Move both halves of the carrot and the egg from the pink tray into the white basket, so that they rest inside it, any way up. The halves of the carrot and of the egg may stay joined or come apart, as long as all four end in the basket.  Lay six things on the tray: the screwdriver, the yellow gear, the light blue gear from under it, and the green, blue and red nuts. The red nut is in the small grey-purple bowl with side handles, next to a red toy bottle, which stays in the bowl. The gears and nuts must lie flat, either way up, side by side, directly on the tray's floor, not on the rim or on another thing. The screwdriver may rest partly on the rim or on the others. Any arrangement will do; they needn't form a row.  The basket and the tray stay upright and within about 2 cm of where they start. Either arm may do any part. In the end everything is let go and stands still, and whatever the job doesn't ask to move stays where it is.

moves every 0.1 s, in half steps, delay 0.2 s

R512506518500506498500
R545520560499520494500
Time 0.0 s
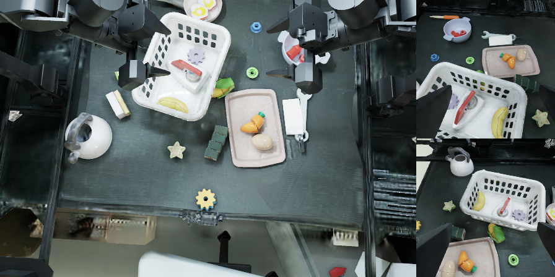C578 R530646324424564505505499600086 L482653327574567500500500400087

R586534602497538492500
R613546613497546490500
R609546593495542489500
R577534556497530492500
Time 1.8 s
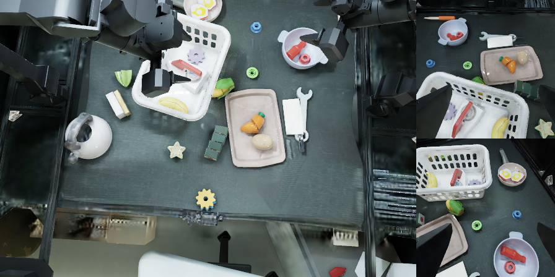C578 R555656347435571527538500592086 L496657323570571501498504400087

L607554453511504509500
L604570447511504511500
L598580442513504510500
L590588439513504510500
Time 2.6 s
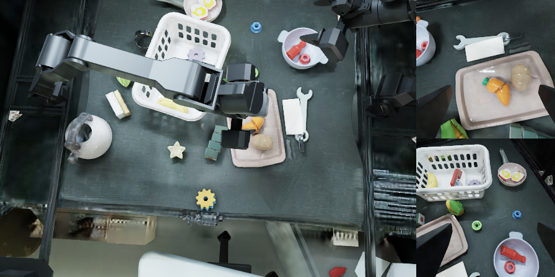C578 R555656347435571527538500592086 L533689302560580510489521403087

L531570462509502505500
L522552471506502503500
L512530483
L505510495
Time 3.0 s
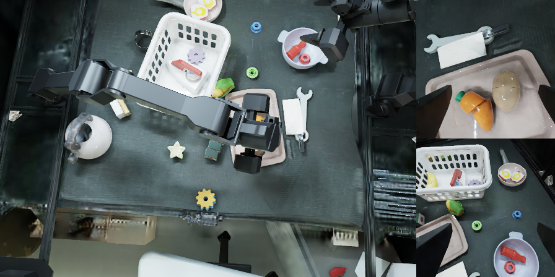C578 R555656347435571527538500592086 L539704293557581514485526405087

hold
hold
hold
hold
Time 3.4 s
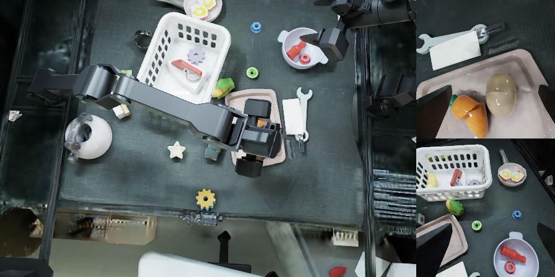C578 R555656347435571527538500592086 L540706292557581513485526405087

L501512504503502506480
L499522504505506511480
L499528506506506513493
L499528504503504506509
L502526500
L502530500
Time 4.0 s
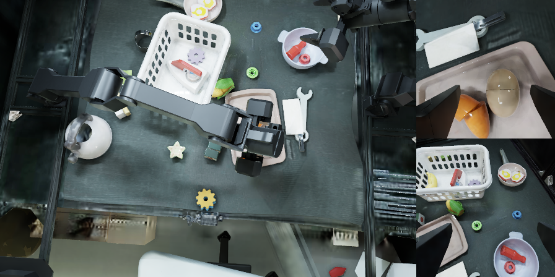C578 R555656347435571527538500592086 L539710294552584514481528406064

L502530500
L500530500
L500524498
L500518498
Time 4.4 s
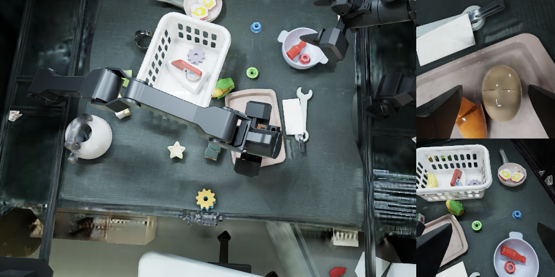C578 R555656347435571527538500592086 L540716294552584514481528406065

L500514500
L500510500
L500504500
L500504500500500500467
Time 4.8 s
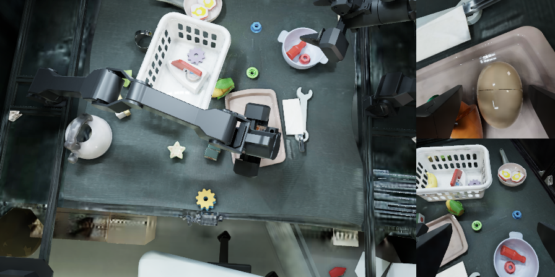C578 R555656347435571527538500592086 L540719294552584514481528406065

L500502500500500500467
L500500500500500500481
L500500498500500500495
L500500500500500500495
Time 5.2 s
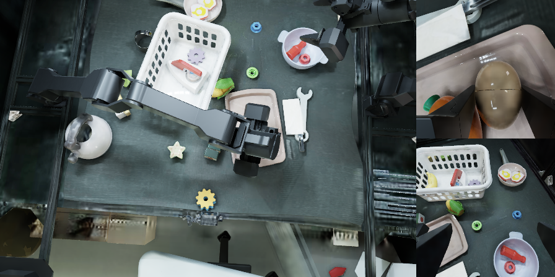C578 R555656347435571527538500592086 L540719294552584514481528406038

L500502500500500500495
L500496500500500500505
L500490500
L500474500
L500462500
L494446503
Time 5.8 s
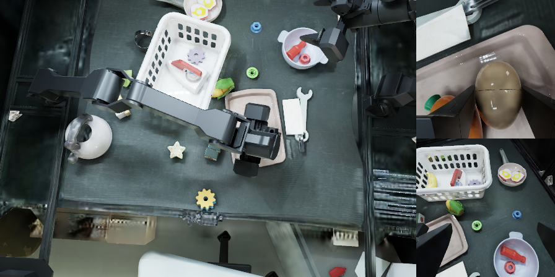C578 R555656347435571527538500592086 L540718294552584514481528406038

L487438508
L476432513
L470430516
L467428520
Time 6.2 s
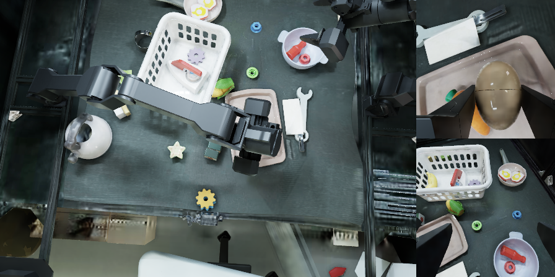C578 R555656347435571527538500592086 L537707295552584514481528406038

L465428522
L463430523
L463430521
L465434520
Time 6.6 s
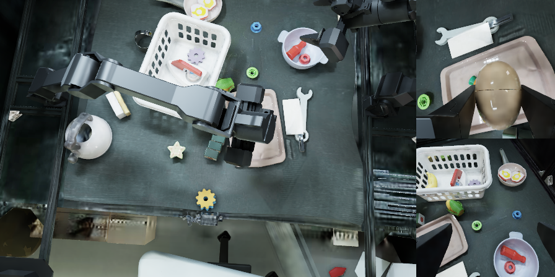C578 R555656347435571527538500592086 L531692299552584514481528406038

L467438520
L472444517
L476452517
L487472508
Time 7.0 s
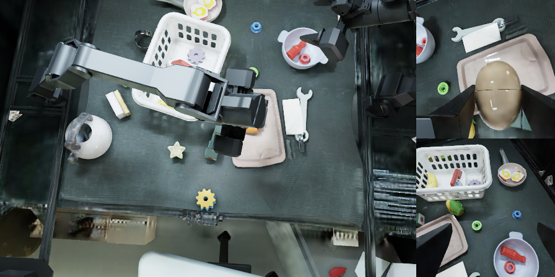C578 R555656347435571527538500592086 L524680303552584514481527406038

L496488503
hold
hold
hold
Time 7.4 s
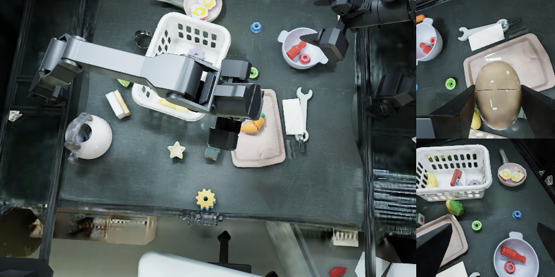C578 R555656347435571527538500592086 L523676304552584514481527406038

L495506507501502504500
L480516528504508515500
L458530557505514527500
L437542583506520535500
L416550592501524542500
L398550592496528546500
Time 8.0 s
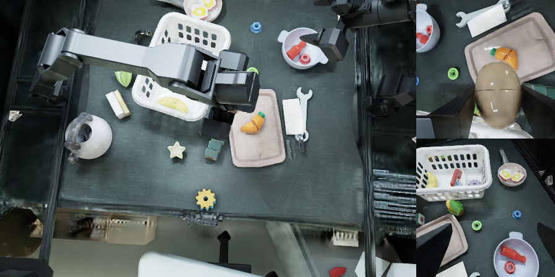C578 R555656347435571527538500592086 L515681314539591512469526408038

L382544584488530545500
L378538569481528542500
L385530552477524535500
L399520533476518527500
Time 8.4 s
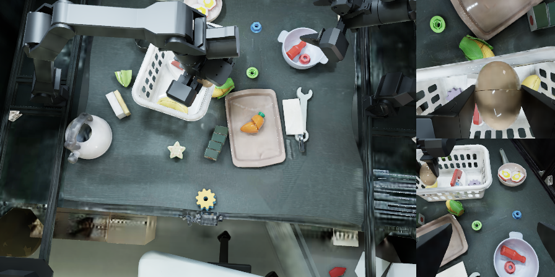C578 R555656347435571527538500592086 L492690331511599499447505415038

L423512522480514518500
L452506512487508510500
L481502504496504503500
hold
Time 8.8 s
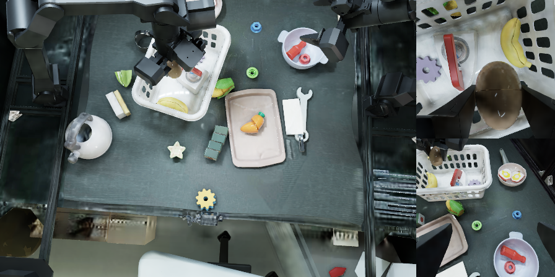C578 R555656347435571527538500592086 L476692336496599484439485422038

hold
hold
hold
L498512498500500502500
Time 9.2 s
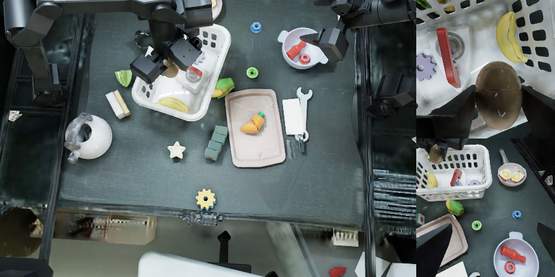C578 R555656347435571527538500592086 L476692336496599484439485422038

L499522496
L495530495499500504500
L496524498
L496524498499500504500
L498526498499500504500
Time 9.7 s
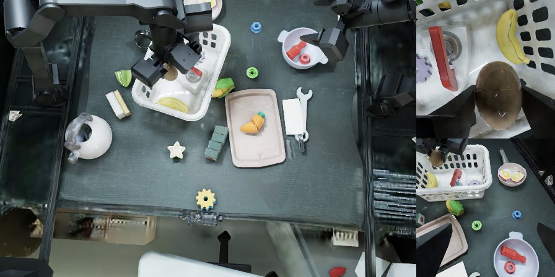C578 R555656347435571527538500592086 L475697335494598484439483422038

L497530496499500506500
L499522496
L498524498499500504500
L496528498
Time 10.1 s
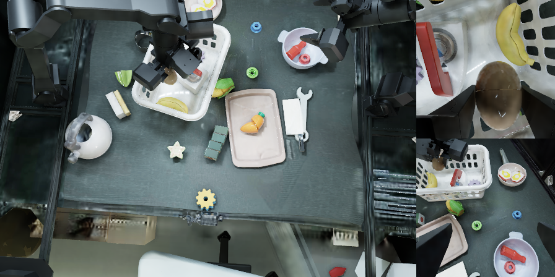C578 R555656347435571527538500592086 L474702335491598483440481422038

L496530498499500504500
L496524498
L499524496
L497528496502500502500
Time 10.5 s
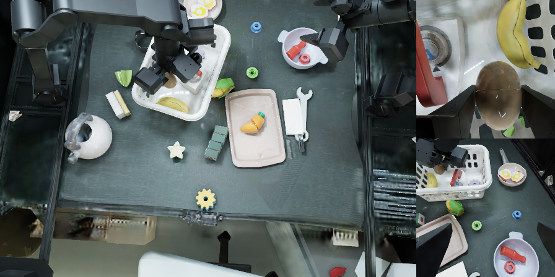C578 R555656347435571527538500592086 L473707334488598483440479422038

L497530496
L497526496
L499520496
L498516498
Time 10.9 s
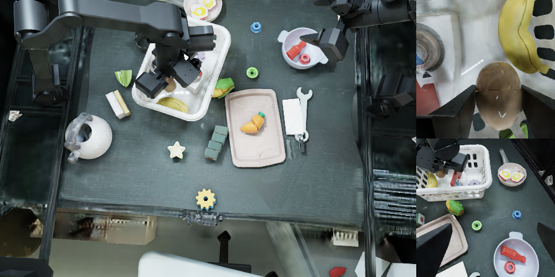C578 R555656347435571527538500592086 L473712333488598484441480422038

L500510498
L500508500
L500504500500500502515
L498502500498500502515
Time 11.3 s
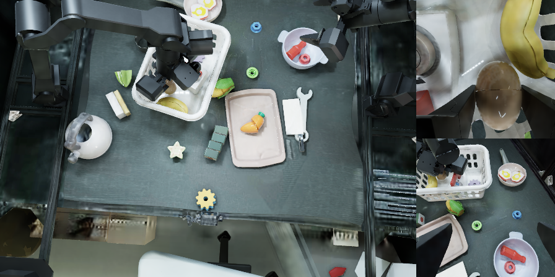C578 R555656347435571527538500592086 L472714333488598484440480422038

L500500500498500500510
hold
hold
hold
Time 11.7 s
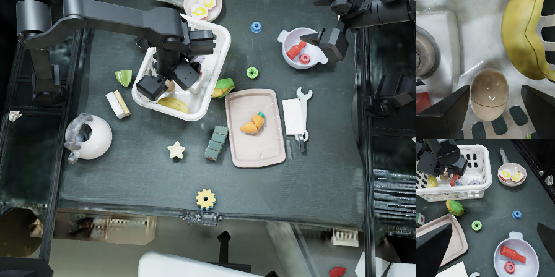C578 R555656347435571527538500592086 L473715333487598483441479422052

hold
L500494498
L500490500
L500476498
L500464500
L508452497501500494500
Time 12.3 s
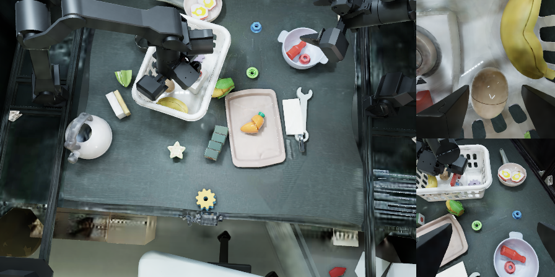C578 R555656347435571527538500592086 L473713333488598483441479422052

L515446494502500488500
L524440487502500484500
L528436485500500482500
L532434484500500482510
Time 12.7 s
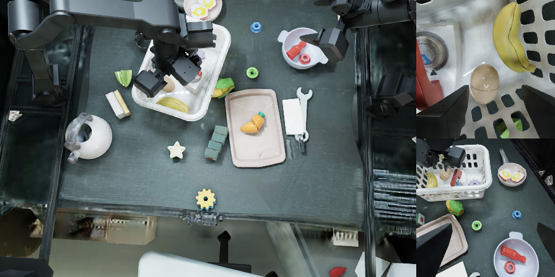C578 R555656347435571527538500592086 L475702332494599484439484422052

L535434482500500482510
L535438482502500484500
L533440482502500486500
L528448485500500488500
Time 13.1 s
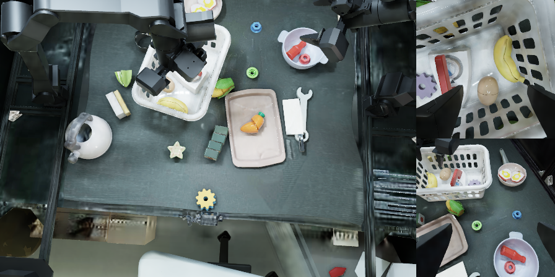C578 R555656347435571527538500592086 L482689328506599485438492422061

L524456487499500490500
L513476494501500494500
L504494499
hold
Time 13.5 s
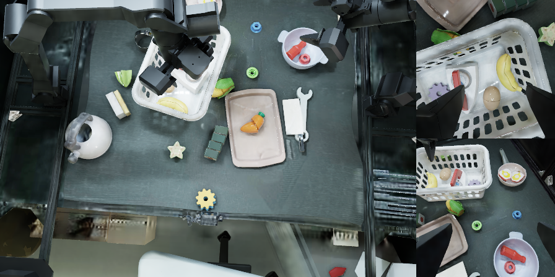C578 R555656347435571527538500592086 L487680326513598485437496422061

hold
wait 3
L504500501500498500500
L512504498500492498500
L523508495500486498500
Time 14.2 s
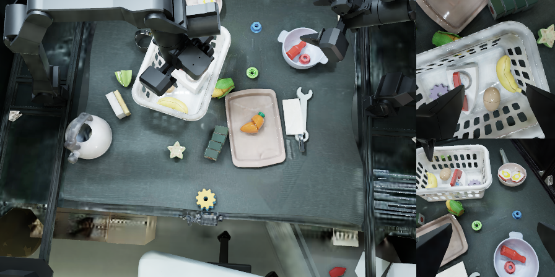C578 R555656347435571527538500592086 L487681326513598485437496422061

L535512492500480498500
L546518488500476498500
L554522485501470496500
L561524482501466494500
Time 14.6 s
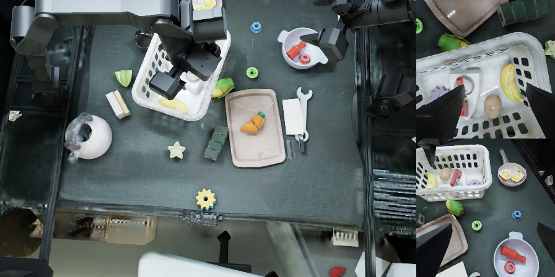C578 R555656347435571527538500592086 L494683325516598488448498415061

L565526478499462492500
L568530474497460492500
L571532469495458491500
L569532466493456489500
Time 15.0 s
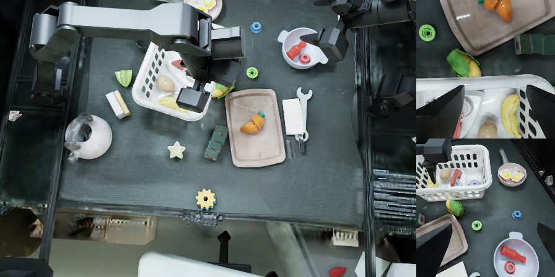C578 R555656347435571527538500592086 L506689320523597493471500404061

L569532464493456489500
L565532462491458489500
L561534461490460487500
L555532461488462486500
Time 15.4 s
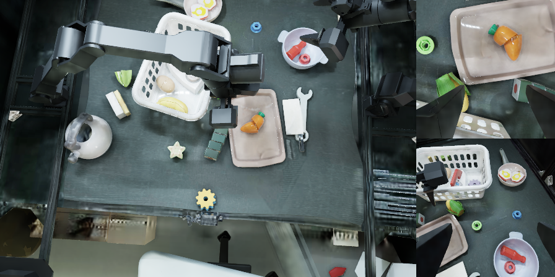C578 R555656347435571527538500592086 L520697313531595498501498400061

L551532460489464489500
L545528465489468491500
L536522468489472491500
L528518473491478491500
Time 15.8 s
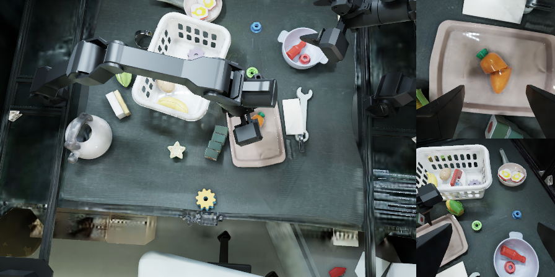C578 R555656347435571527538500592086 L530704306539592501526490404061

L521514480495484493500
L511508489497490496500
L505502495
hold
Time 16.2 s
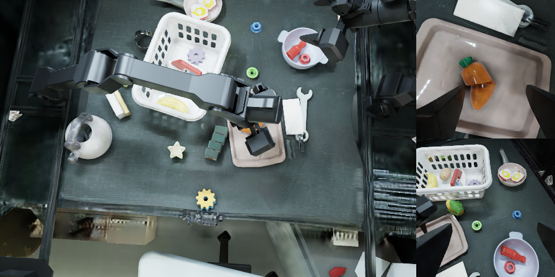C578 R555656347435571527538500592086 L534707302543590502537485408061

hold
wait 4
L505504507500490498500
L510508515502478496500
L512512516502472496500
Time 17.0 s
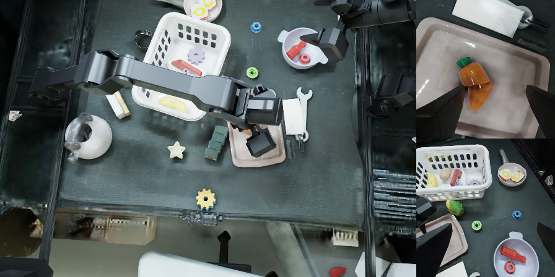C578 R555656347435571527538500592086 L535707302544590503539484409061

L512514516503470494500
L510514513503472494500
L510514515505472495500
L506520513502482498500
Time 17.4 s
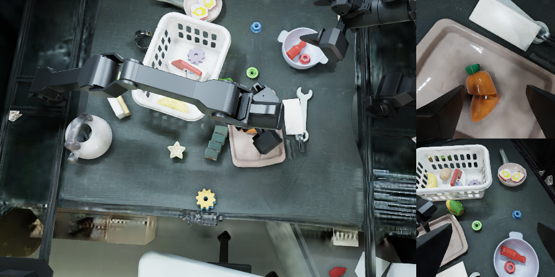C578 R555656347435571527538500592086 L537710306545588515556485419061

L501526506500494500500
L498530504
L496532503
L498528504
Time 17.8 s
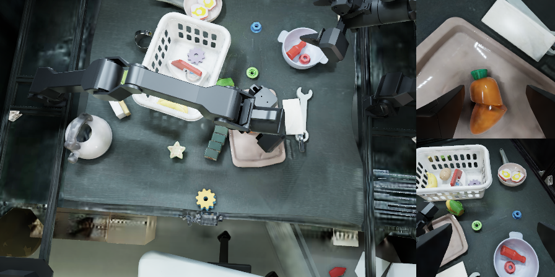C578 R555656347435571527538500592086 L538715307545587519562485423061

L498524504
L498520504
L498514500
L498508500
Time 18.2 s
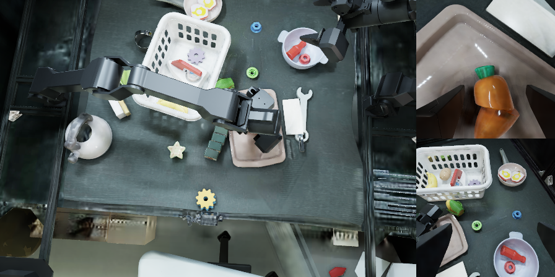C578 R555656347435571527538500592086 L537719308545587519562485423061

L498506500
L500504500500500500463
L500500500500500500463
L500498500500500500477
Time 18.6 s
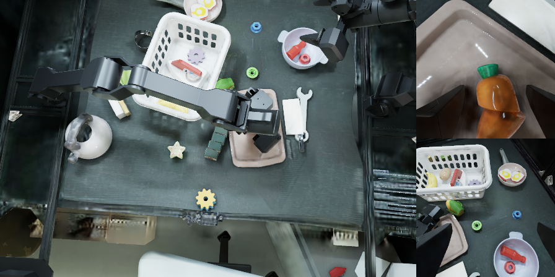C578 R555656347435571527538500592086 L537721308545587519562485423047

hold
hold
hold
L500500500500500500506
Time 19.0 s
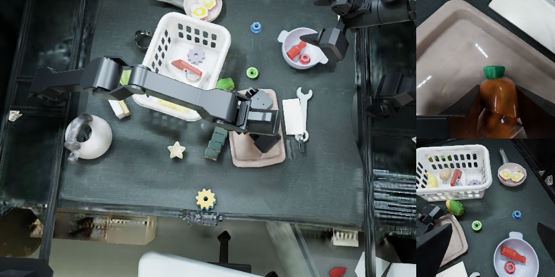C578 R555656347435571527538500592086 L537721308545587519562485423029

L500494500
L500490498
L502476496
L503460494
L498448502
L493440509
L486434516
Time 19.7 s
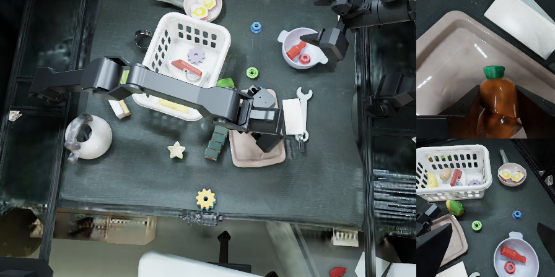C578 R555656347435571527538500592086 L537714308545587519562485423029

L483432524
L479436524
L479438524
L481448522
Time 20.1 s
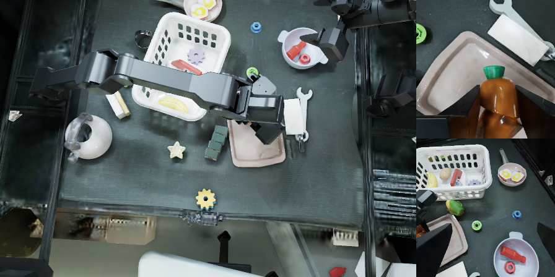C578 R555656347435571527538500592086 L534700312545587519563485423029

L483452520
L491474511
L498492504
hold
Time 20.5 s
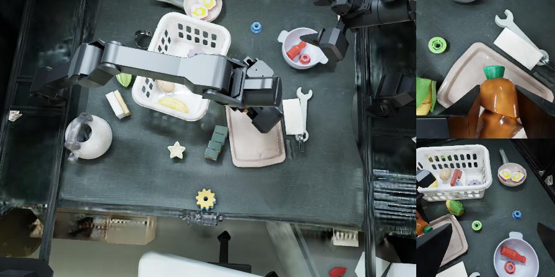C578 R555656347435571527538500592086 L532691315545587519563485424029

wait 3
L497500506502502502500
L490496517505506505500
L480496532511514509500
L470494549516520516500
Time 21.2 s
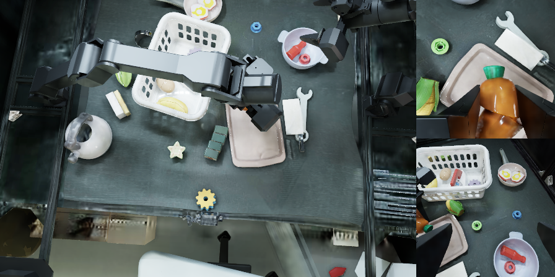C578 R555656347435571527538500592086 L531691316544588520561487422029

L458494557518526520500
L449492566519530525500
L441490569519534527500
L435490570519538529500
